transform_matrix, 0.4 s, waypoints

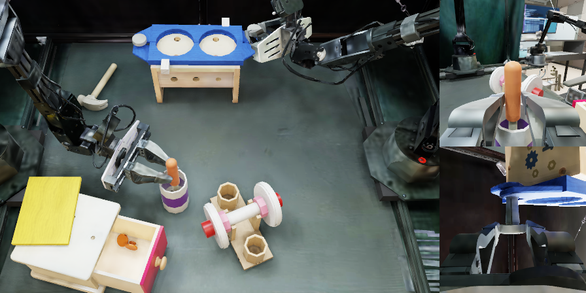R 263 -118 185, 76 56 -33, -59 81 3, 31. L -77 64 123, -39 -92 1, -92 39 0, 20. Camera -500 -11 857, 55 -3 -84, -2 -100 2
right matrix: -0.278 -0.589 0.759 0.263 -0.174 0.808 0.563 -0.118 -0.945 0.025 -0.327 0.185; gripper: 0.031
left matrix: -0.001 -0.921 -0.390 -0.077 0.009 0.390 -0.921 0.064 1.000 -0.004 0.008 0.123; gripper: 0.020

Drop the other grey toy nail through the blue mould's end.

right matrix: -0.282 -0.588 0.758 0.264 -0.175 0.808 0.562 -0.119 -0.943 0.026 -0.331 0.183; gripper: 0.018
left matrix: 0.000 -0.920 -0.391 -0.078 0.009 0.391 -0.920 0.064 1.000 -0.004 0.008 0.123; gripper: 0.006
